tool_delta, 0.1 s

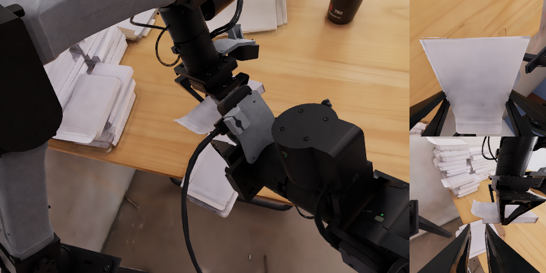R -11 392 199, -63 46 63, 71 1 71, 26. L -16 443 296, 27 90 -33, 61 -43 -66, 87. Camera 558, -9 88 46, 100 10 0

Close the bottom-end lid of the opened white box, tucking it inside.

R497493514496499501501 L500500500500500500497
